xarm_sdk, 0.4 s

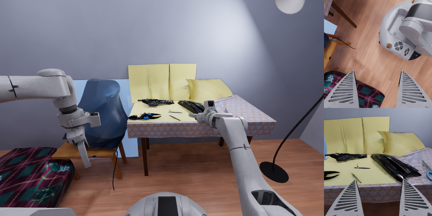R 517 -222 126, 91 3 -42, 2 -100 -3, 119. L 202 377 94, 0 -1 -100, -87 -49 0, 119. Base. Camera -241 24 571, 89 0 -46, 0 -100 0
right.set_servo_cartesian([516.7, -222.0, 126.1, -176.2, -65.1, -2.4])
right.set_gripper_position(840)
left.set_servo_cartesian([202.2, 377.2, 94.0, 180.0, -0.4, -60.7])
left.set_gripper_position(843)
base.move(0.0, 0.0, 0.0)

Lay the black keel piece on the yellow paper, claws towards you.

left.set_servo_cartesian([202.2, 377.3, 94.1, 180.0, -0.4, -60.6])
base.move(19.1, -4.0, -0.7)
